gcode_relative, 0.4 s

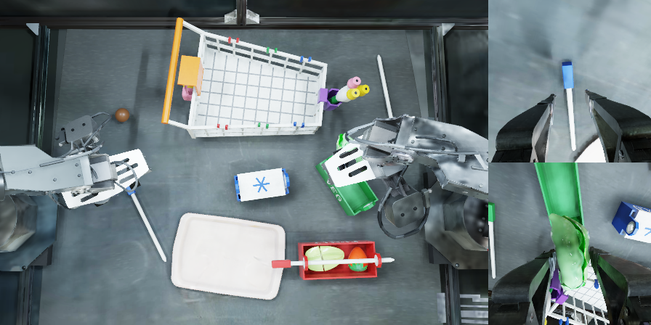R 100 -195 162, 1 1 -100, -40 92 1, 34. L 62 231 60, 2 1 -100, 44 -90 0, 31. Camera 0 1 862, 14 -1 -99, 0 -100 1

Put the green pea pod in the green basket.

T1 G91 G1 X-16.7 Y-15.5 Z-35.9 A-0.8 B0.1 C5.8 S23.5
T2 G91 G1 X-0.7 Y-0.1 Z-0.2 A0.0 B0.1 C-0.2 S29.8
